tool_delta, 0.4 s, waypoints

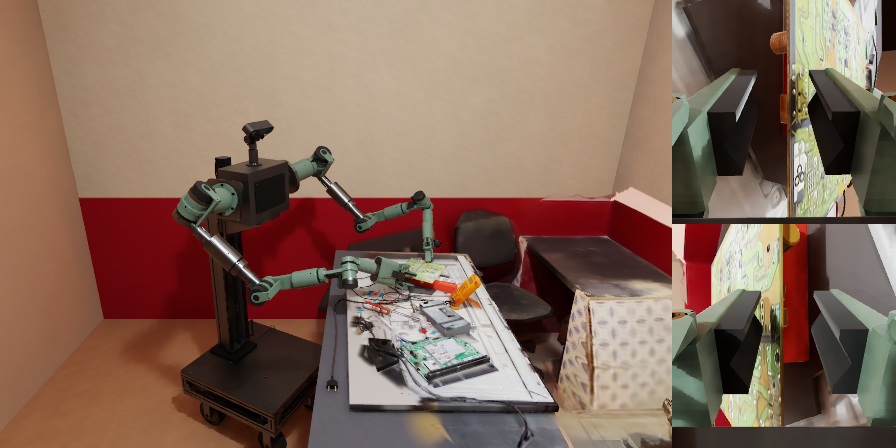R 298 801 1561, 77 44 46, -26 88 -41, 25. L 399 804 1723, -12 47 -87, -26 -86 -43, 25. Base. Head 0 40. Camera 874, 0 34 94, 100 0 0

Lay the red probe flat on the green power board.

R499499500501500501527 L499501501500500500527 B499500501
